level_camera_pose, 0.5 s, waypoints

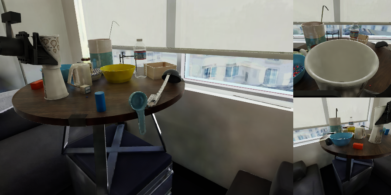R -359 106 644, 61 20 76, 78 -2 -62, 68. Camera 240, -1 37 93, 100 3 0
R410526411561520576578498438068

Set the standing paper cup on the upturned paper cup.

R410526411561520576578499438074
